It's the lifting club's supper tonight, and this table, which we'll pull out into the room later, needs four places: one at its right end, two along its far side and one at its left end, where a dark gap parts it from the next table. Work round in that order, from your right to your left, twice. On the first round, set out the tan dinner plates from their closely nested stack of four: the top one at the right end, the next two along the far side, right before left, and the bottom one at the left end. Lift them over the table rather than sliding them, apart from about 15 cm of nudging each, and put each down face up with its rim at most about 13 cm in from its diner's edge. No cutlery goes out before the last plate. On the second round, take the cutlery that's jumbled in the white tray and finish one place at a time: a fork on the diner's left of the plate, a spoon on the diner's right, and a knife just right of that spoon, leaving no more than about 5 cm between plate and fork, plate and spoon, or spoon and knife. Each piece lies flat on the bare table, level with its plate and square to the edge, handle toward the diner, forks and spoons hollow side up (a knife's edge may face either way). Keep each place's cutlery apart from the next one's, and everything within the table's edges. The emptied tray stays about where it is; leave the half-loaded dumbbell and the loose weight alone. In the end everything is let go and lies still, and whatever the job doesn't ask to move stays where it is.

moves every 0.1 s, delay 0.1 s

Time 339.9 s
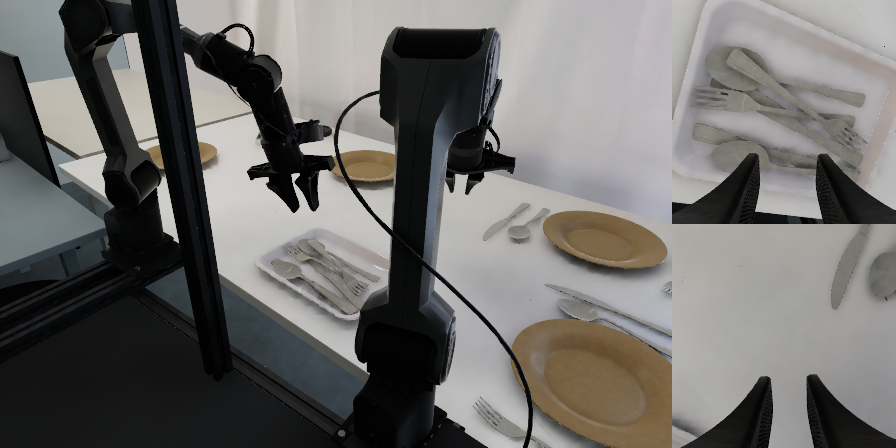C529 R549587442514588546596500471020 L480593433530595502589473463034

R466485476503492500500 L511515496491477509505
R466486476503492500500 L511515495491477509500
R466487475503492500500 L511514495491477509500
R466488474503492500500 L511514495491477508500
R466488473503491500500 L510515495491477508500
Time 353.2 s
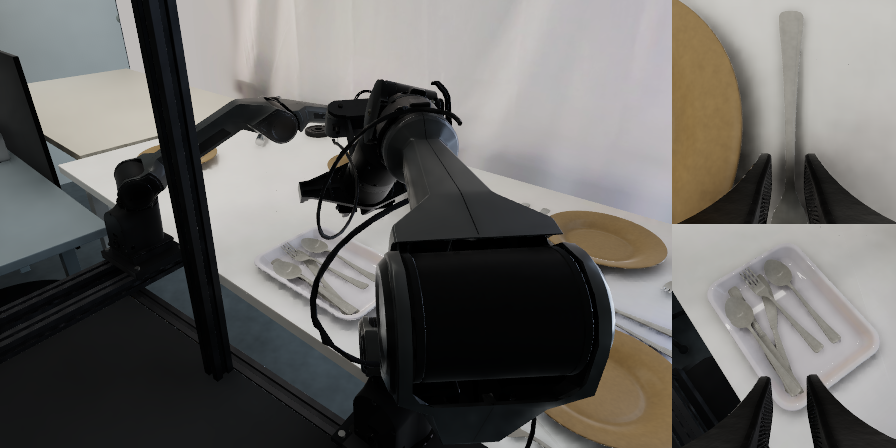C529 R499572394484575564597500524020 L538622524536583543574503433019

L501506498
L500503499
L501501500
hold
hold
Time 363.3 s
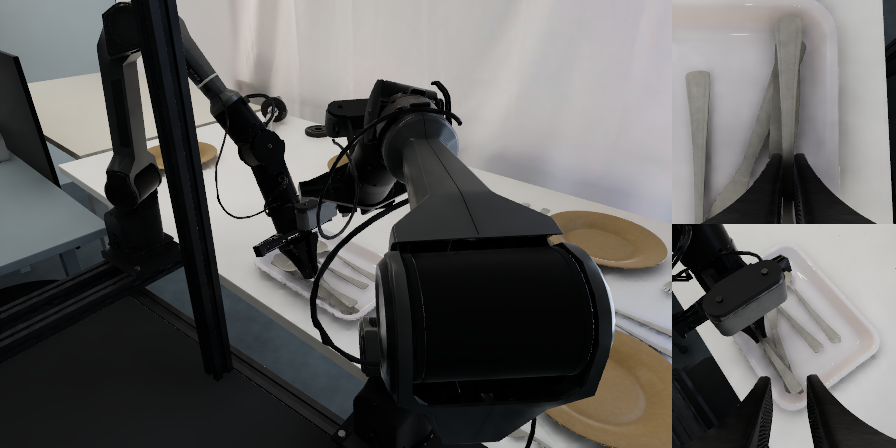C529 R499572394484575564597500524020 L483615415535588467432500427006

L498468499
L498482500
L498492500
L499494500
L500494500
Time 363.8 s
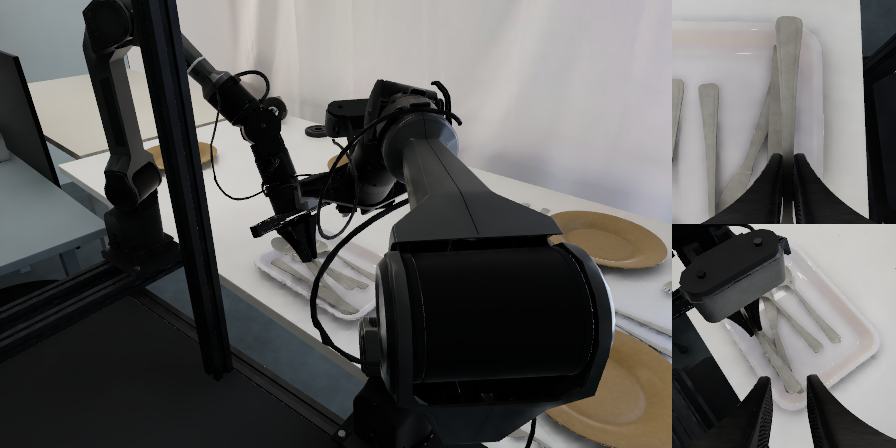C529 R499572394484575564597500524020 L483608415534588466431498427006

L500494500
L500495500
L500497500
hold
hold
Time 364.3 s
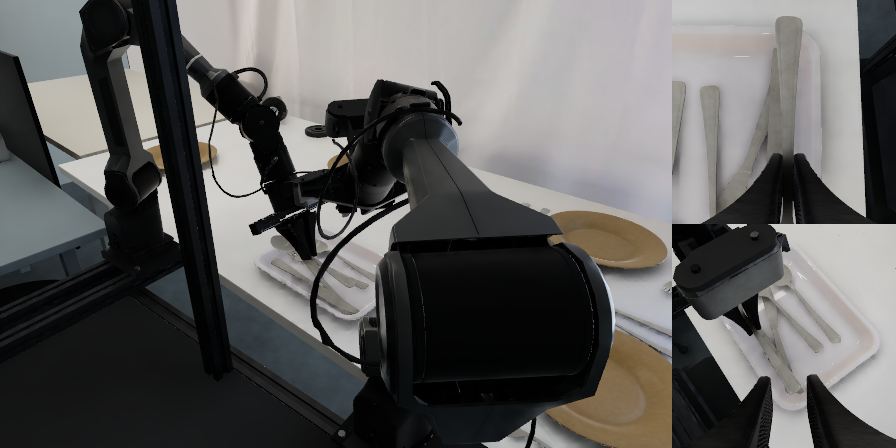C529 R499572394484575564597500524020 L482606415534588466431499427006

hold
L504499514501496500506
L508498528501492501500
L511497539501488501500
L511497542501487502500
L510498542501488502500
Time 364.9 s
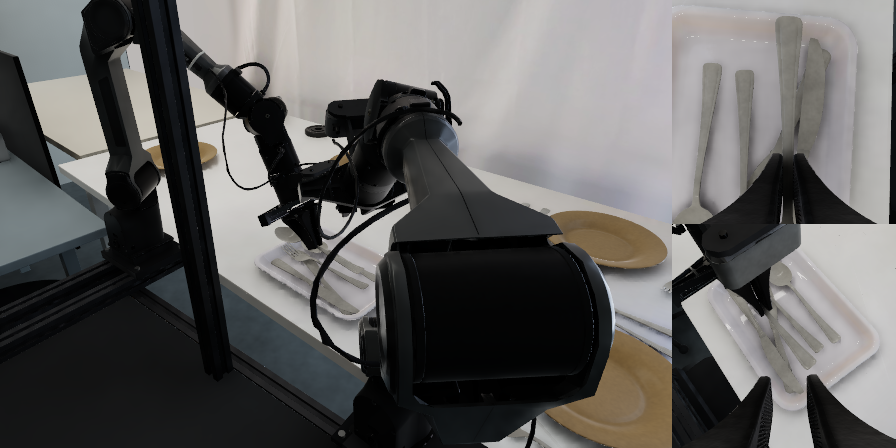C529 R499572394484575564597500524020 L485605424537588470439499421006

L509498541501488502500
L508500541501488503500
L508502542501488503500
L507503542500488503500
L506504542500488503500
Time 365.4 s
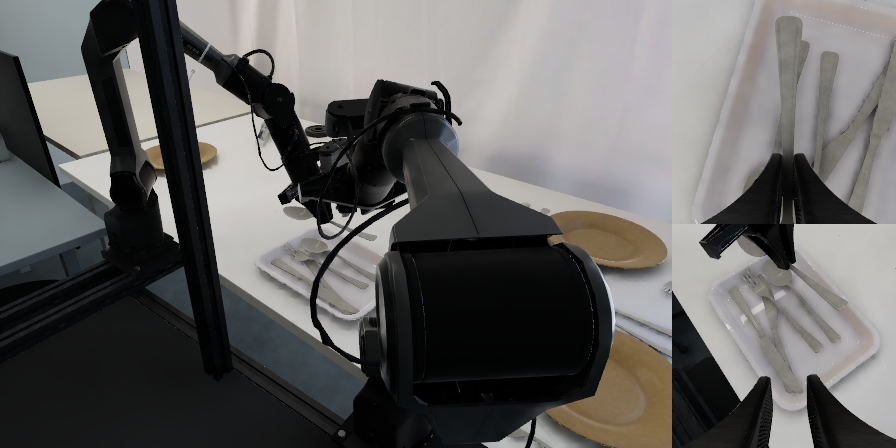C529 R499572394484575564597500524020 L490602441541589479454500411006

L506503542500488503500
L505503542500488503500
L505504542500488503500
L504504543500488503500
L504504543500488503500
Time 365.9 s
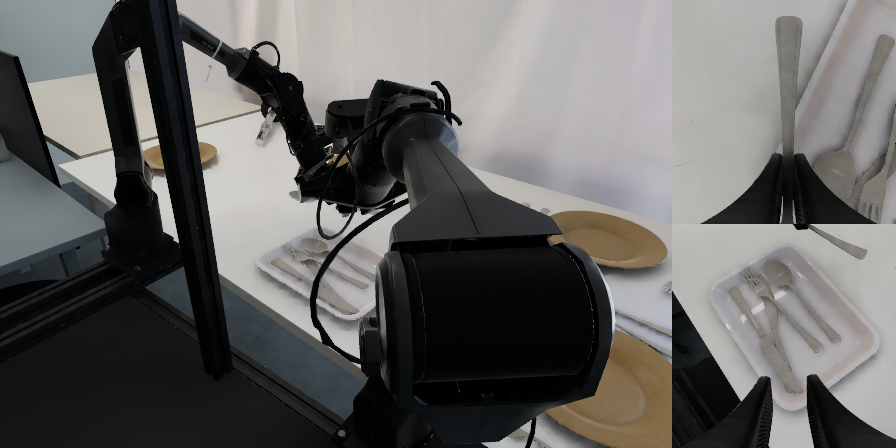C529 R499572394484575564597500524020 L493601459543589487470500405006

L504504543500488503500
L503504542499488503500
L502504542499488502500
L502504543499488502500
L502505543500488502500
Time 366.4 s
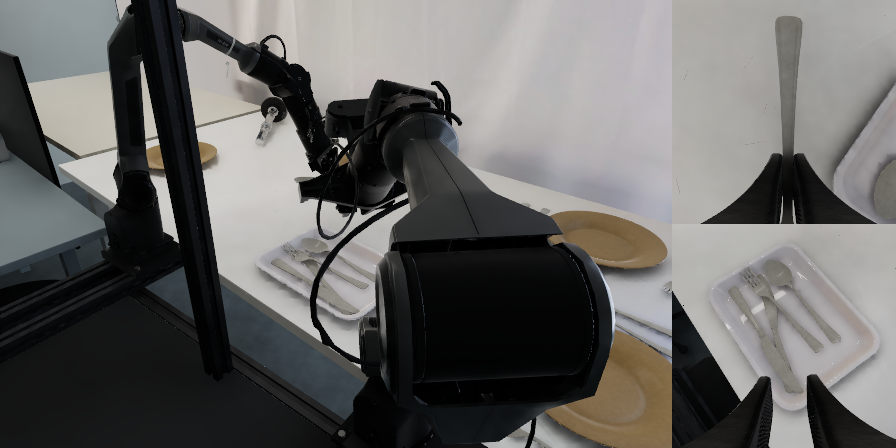C529 R499572394484575564597500524020 L495600477543590495487500401006

L501505543500488502500
L501505543499488502500
L500505543499488501500
L500505543499488501500
L499505543499488501500
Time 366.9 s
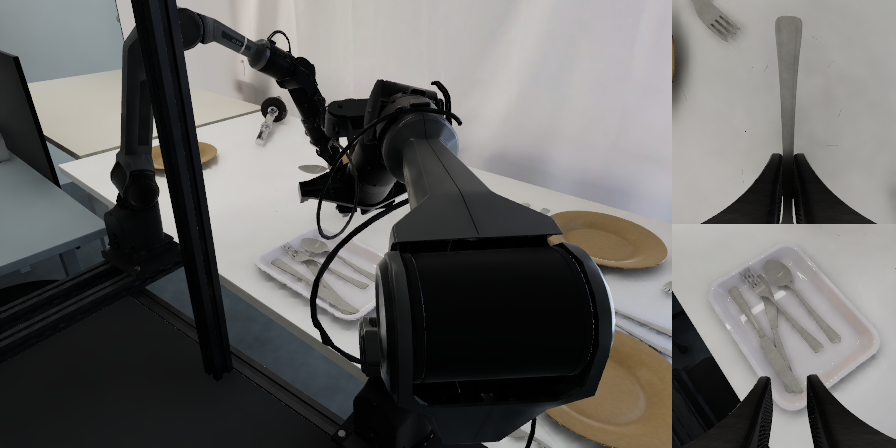C529 R499572394484575564597500524020 L496599495543590503505501400006

L499506543499488501500
L499506543499488501500
L498506543499488501500
L498507543499488500500
L497507543499488500500
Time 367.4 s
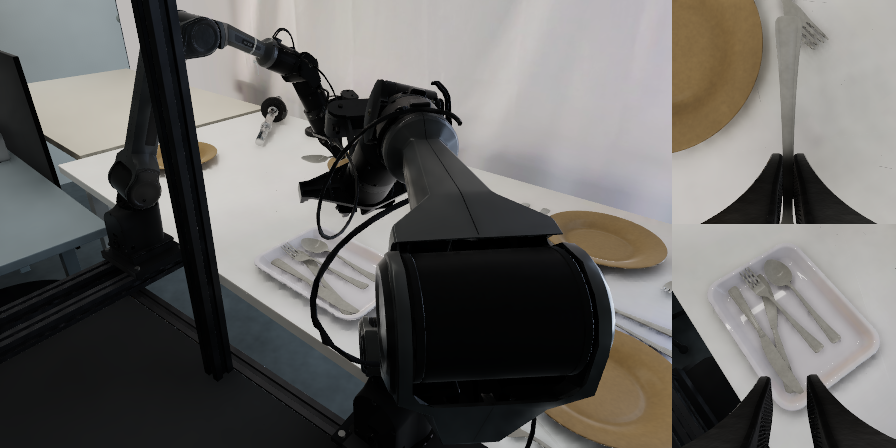C529 R499572394484575564597500524020 L496599513542590510522501402006

L497508543499488500500
L496508543500488500500
L495508543500488500500
L495509543500488499500
L495510543499488499500
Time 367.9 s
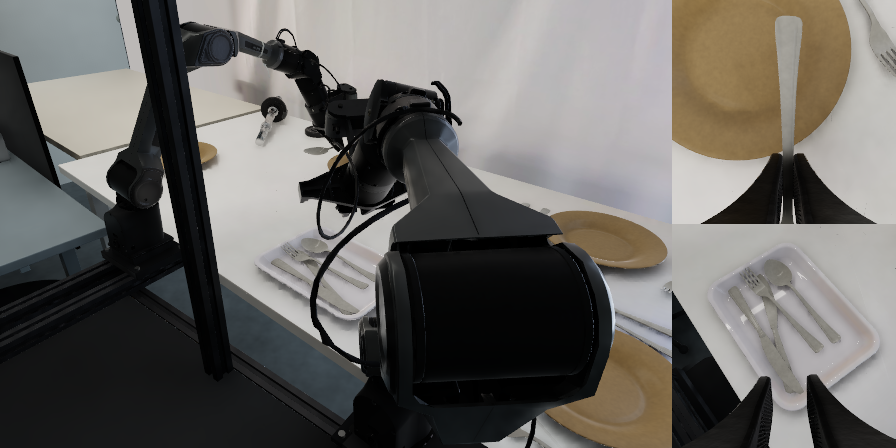C529 R499572394484575564597500524020 L496600531541589518538501408006

L494511543499488499500
L493513543499488499500
L493514543500487499500
L492516542500487499500
L491518541500488499500
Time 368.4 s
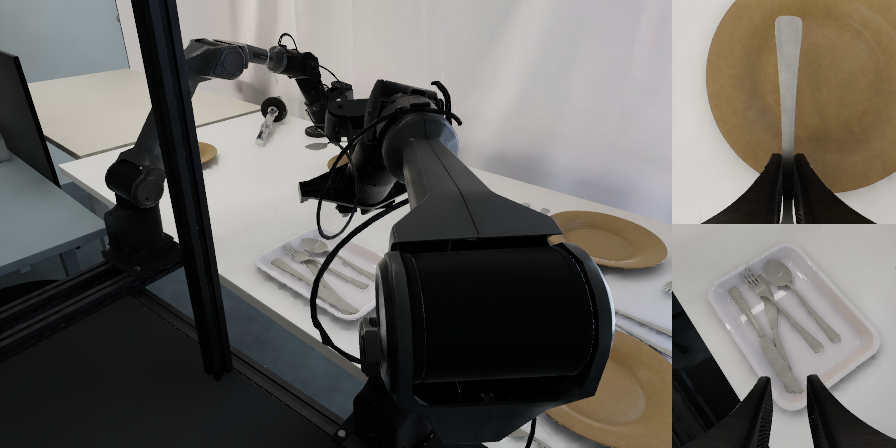C529 R499572394484575564597500524020 L494603550539588526554501416006

L491521540500488499500
L490524539500488499500
L490526535499489499500
L490528532499490499500
L491529527499491499500
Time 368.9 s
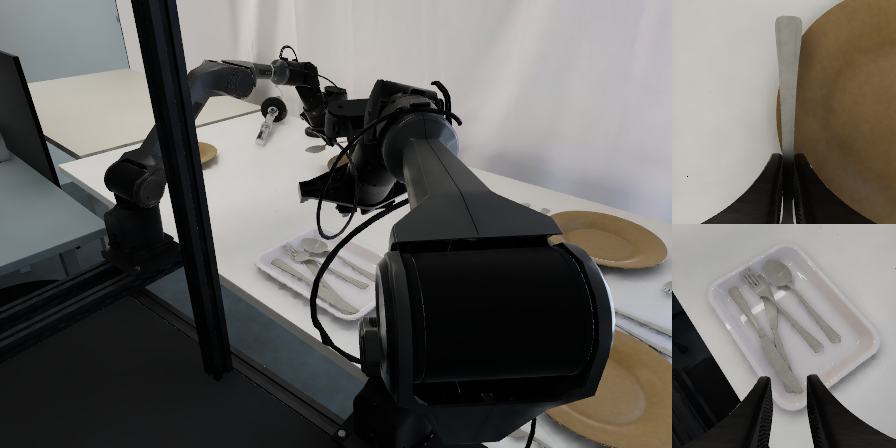C529 R499572394484575564597500524020 L491610565536587533567500426006

L491529525500491499500
L493530518500494500500
L496531513500496500500
L498522508
L500512506
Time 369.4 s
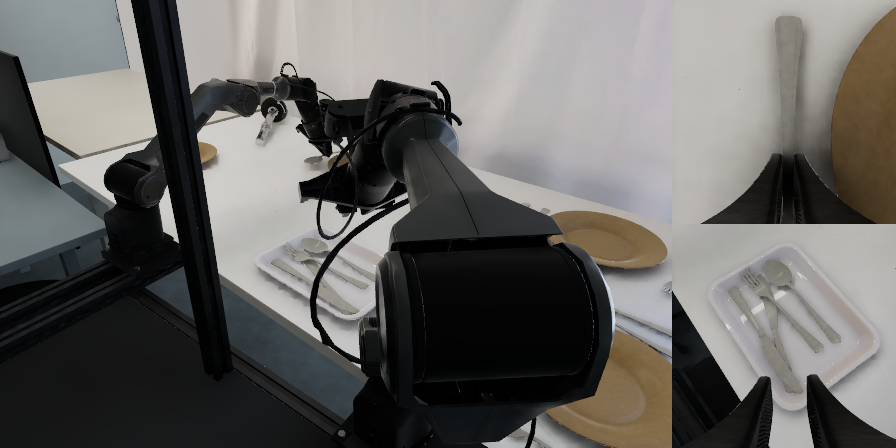C529 R499572394484575564597500524020 L488621572533588535573499432006

L500504505
L500502504
L500503504
L500503504
L499503503501499500515
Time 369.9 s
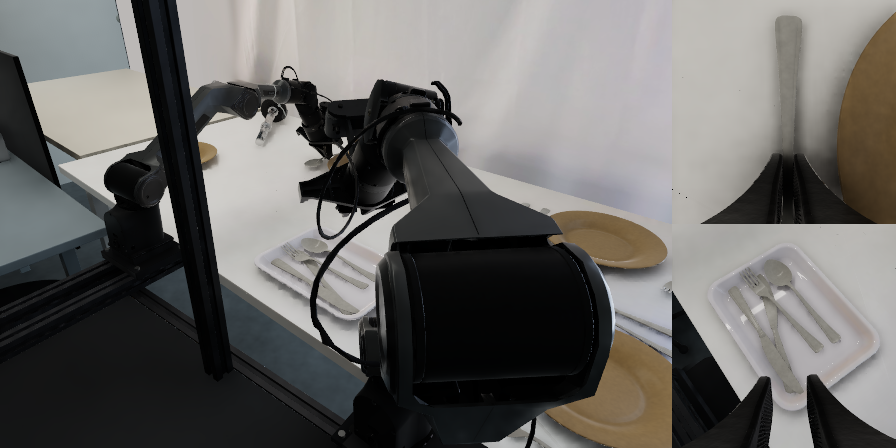C529 R499572394484575564597500524020 L488622573533587536574500432006

L499504501500499500515
L499503501500500500509
L499503500
L499503499
L499503499
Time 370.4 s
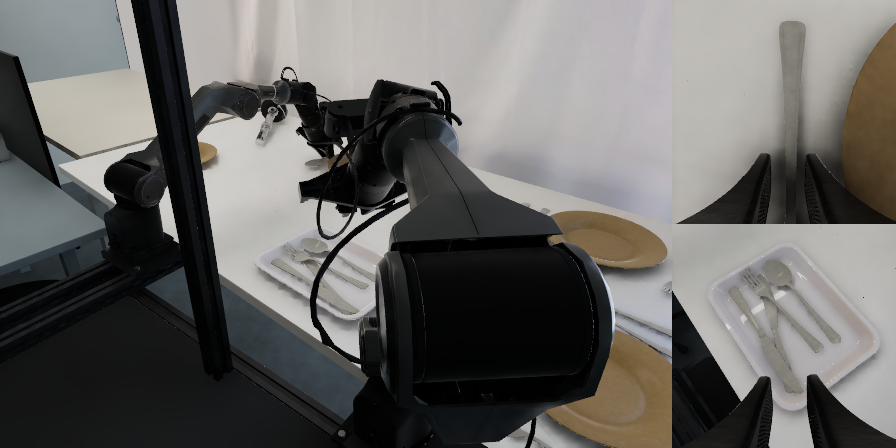C529 R499572394484575564597500524020 L488623574534587537574500433020

L500488499
L500476498
L498461495500500500512
L496449493500500500512
L497456495501500500506
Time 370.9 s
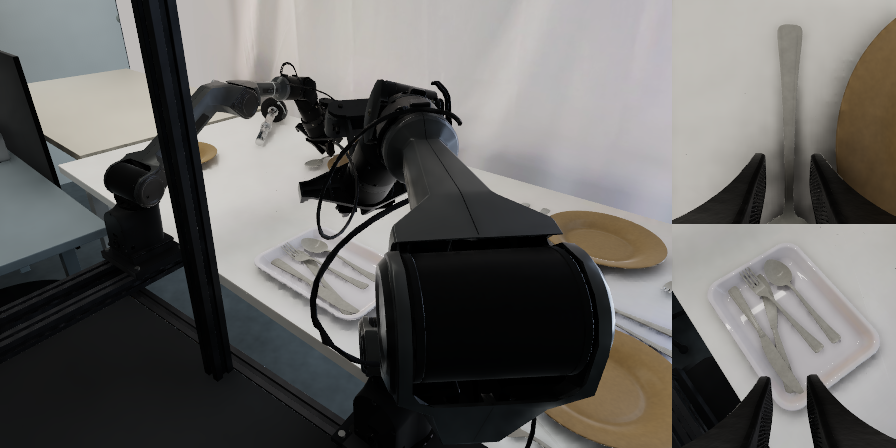C529 R499572394484575564597500524020 L487618573533587535574499433029

L499470497
L500485498
L499493498
L500493498
L500493498
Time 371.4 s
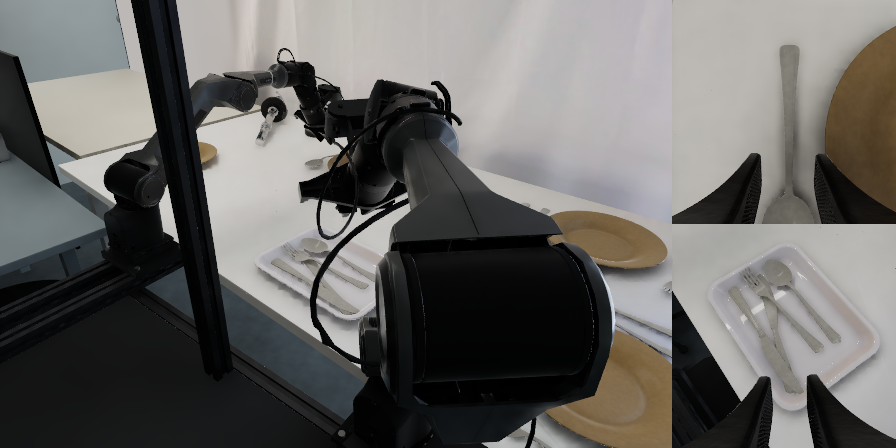C529 R499572394484575564597500524020 L487610573533587536574500432031

L500493499
L501494500
L501495500
L501497500
hold
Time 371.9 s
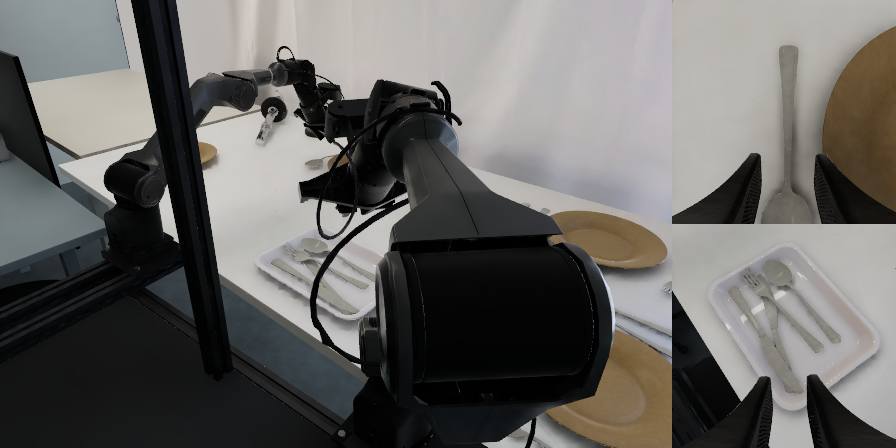C529 R499572394484575564597500524020 L487609573533587536574500433031

hold
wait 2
L501500486496495500500
L503500471492491500500
L505501460490489500500
L506501457489488500500
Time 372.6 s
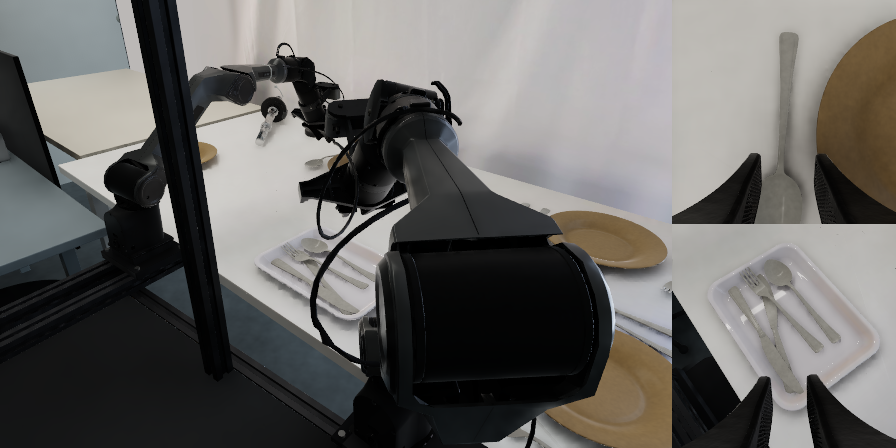C529 R499572394484575564597500524020 L486608568530589534579497438031

L507503456490488500500
L506504456490488500500
L502505457490488500500
L501505458491488500500
L501505458491488500500
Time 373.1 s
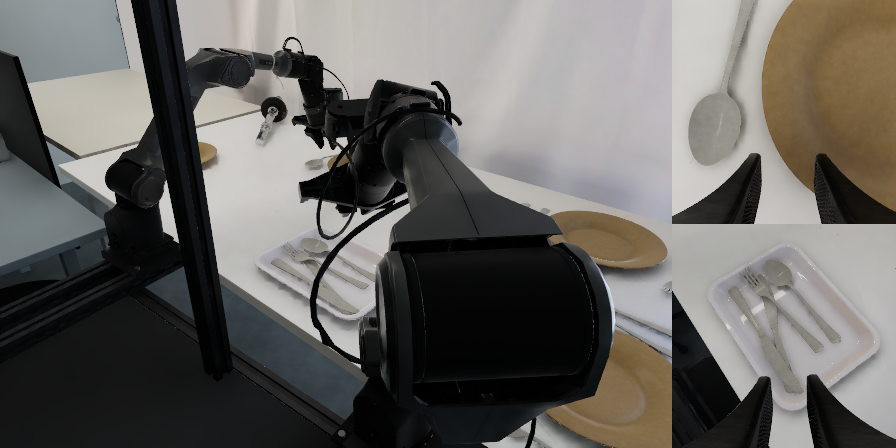C529 R499572394484575564597500524020 L488607549524594526588490454031

L502504457492488500500
L502505457492488500500
L501505457492488500500
L500505457492489500500
L499505457492489500500
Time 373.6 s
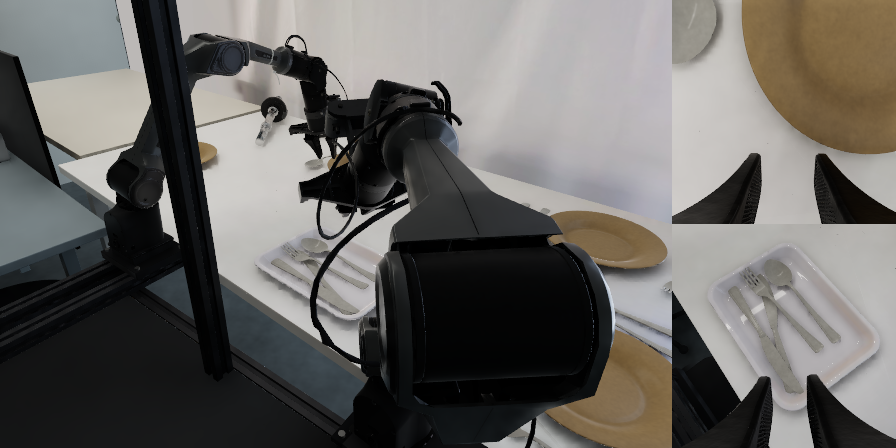C529 R499572394484575564597500524020 L487607531519596519595486471031

L500506457492489500500
L500506456492489499500
L500506456493488499500
L500506455492488499500
L500505455492488499505
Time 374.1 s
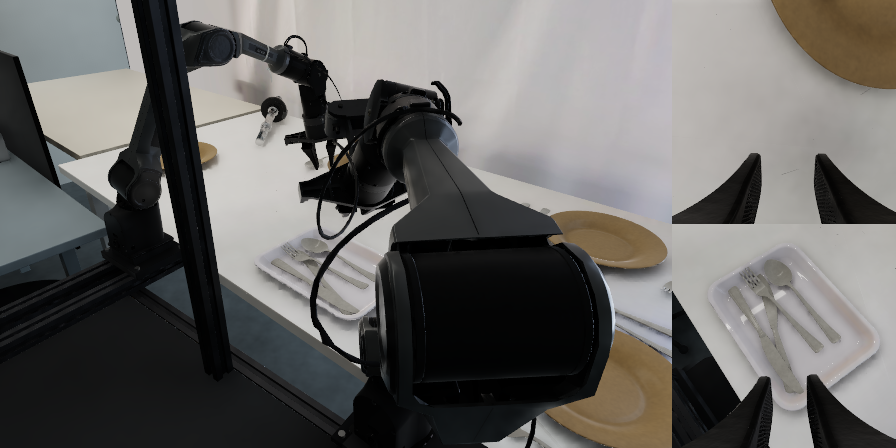C529 R499572394484575564597500524020 L486607514516598513598486488031

L499505455492489499505
L499506455492489500500
L499506454492488500500
L498506454492488500500
L497506454492488499500
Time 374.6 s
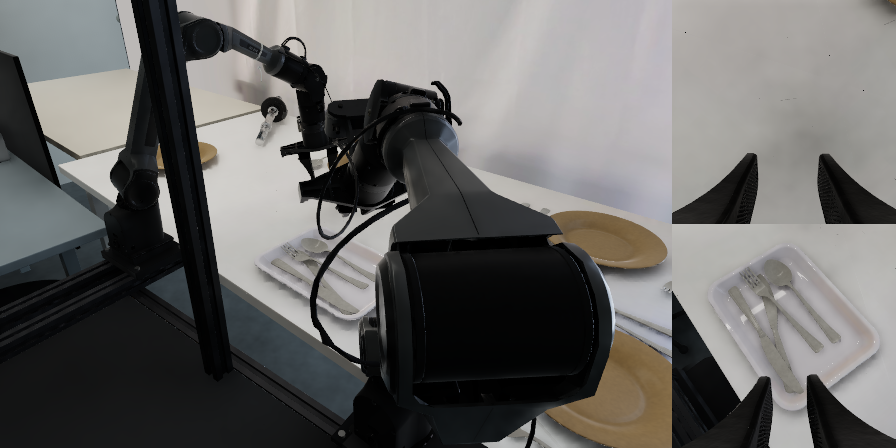C529 R499572394484575564597500524020 L485607497514599506599485506036

L497506454492488499500
L497506455492488499500
L497506455492488500500
L496506454492489500500
L496506454492489500500
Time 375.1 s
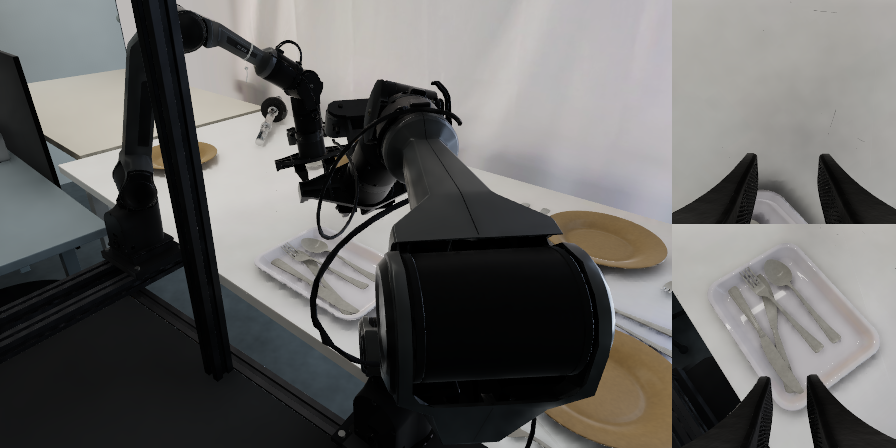C529 R499572394484575564597500524020 L484608480514599500596486523036

L495506454491488500500
L495506455491488500500
L494506455492488500500
L494506455492488501500
L493506454492488501500
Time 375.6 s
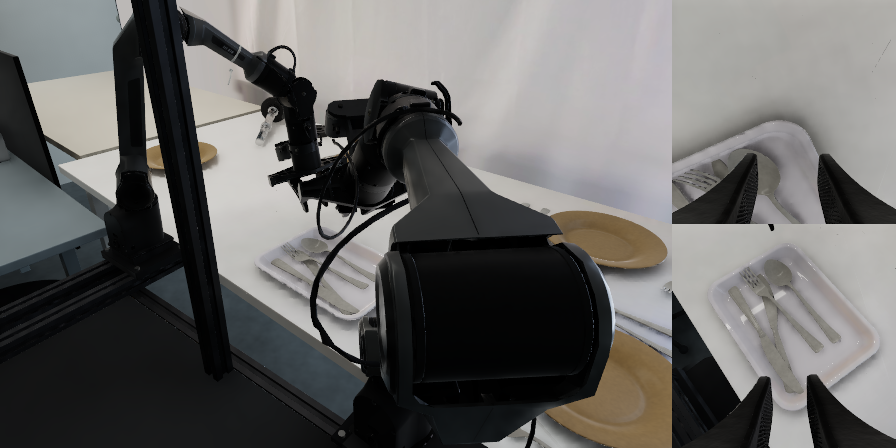C529 R499572394484575564597500524020 L482608462515599493591489539036

L493506455491488501500
L492506455491488501500
L492506455492487501500
L491507455492487501500
L491507459492488501500
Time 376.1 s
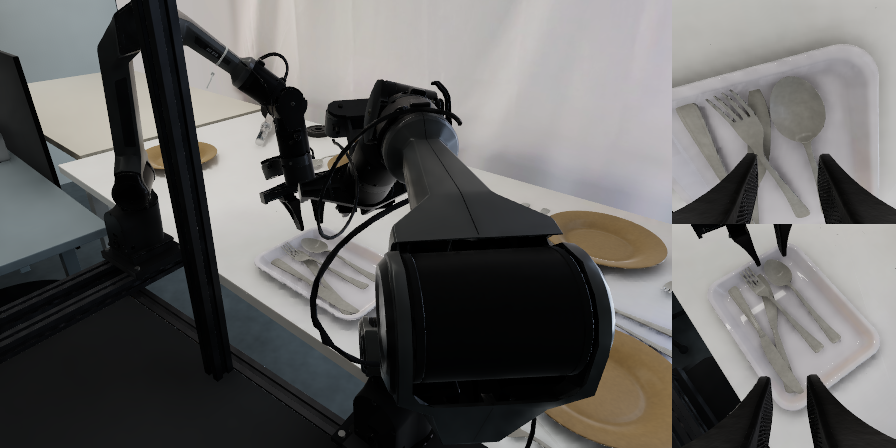C529 R499572394484575564597500524020 L480609444517598486584493554036

L492507464493490501500
L493507470494491501500
L495506480496494501500
L495506484496495501500
L494506485497496501500
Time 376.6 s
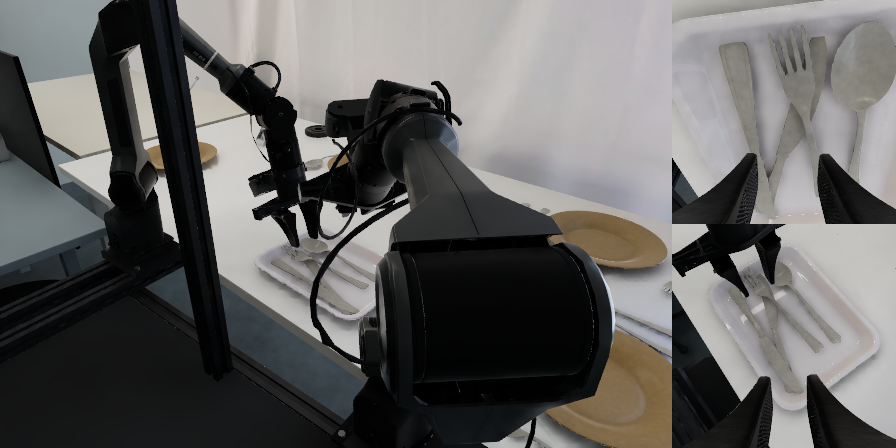C529 R499572394484575564597500524020 L478610432519596482577497564036

L494506485497496501500
L494506487497496502500
L494506488497496502500
L494506489498497502500
L494506488498497502500
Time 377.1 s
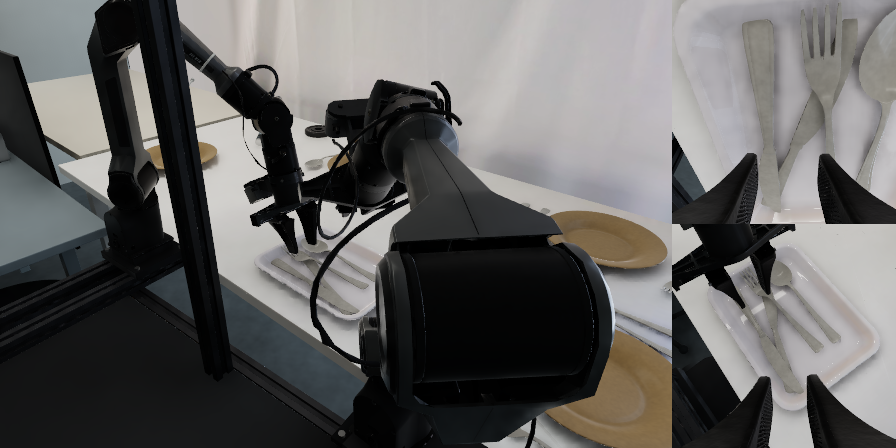C529 R499572394484575564597500524020 L478610428520596480573499568036

L494506489498497501500
L495505492498498501500
L495505495
L495505497
L495505498
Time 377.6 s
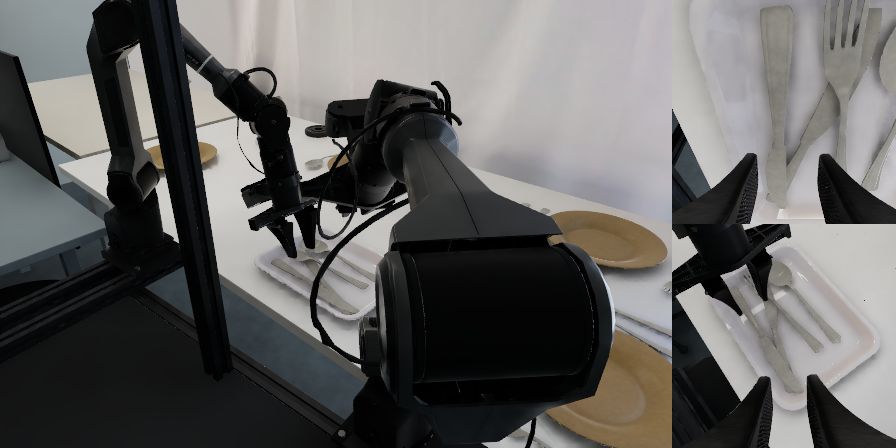C529 R499572394484575564597500524020 L477611425521595479572500570036

L495505498
L495504498
L496504498
L498502499
hold
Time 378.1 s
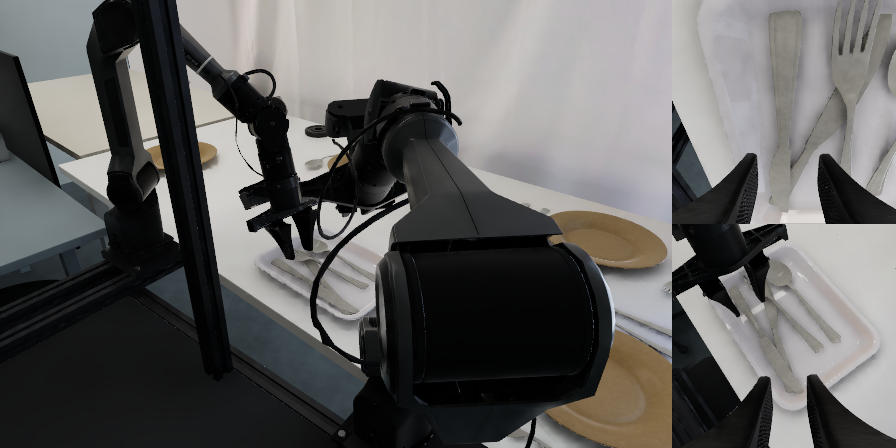C529 R499572394484575564597500524020 L476611425520596478571501570036

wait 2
L500511499501500501495
L500519498501501502495
L500522498
L500522499
L500519499501500501500
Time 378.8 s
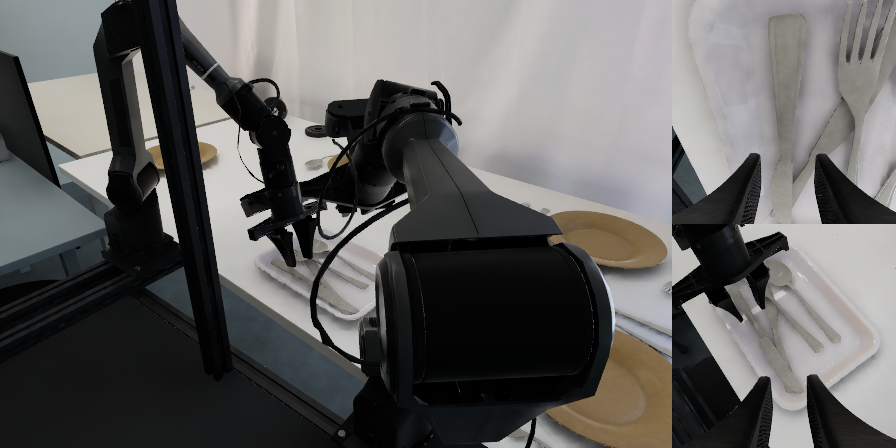C529 R499572394484575564597500524020 L477616424519596479572501570032

L500516499
L500513499
L500512499
L500512498
L500512498
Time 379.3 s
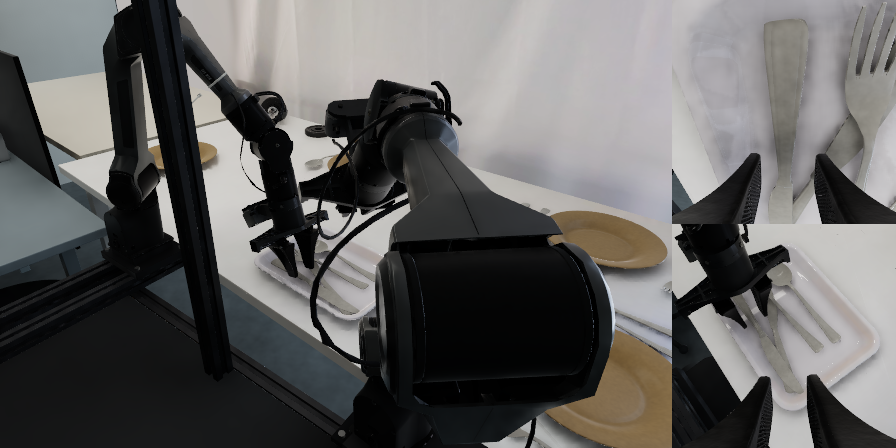C529 R499572394484575564597500524020 L477621423519596479572500570032

L501512498
L500510499
L499507500
L499505500
L498504500
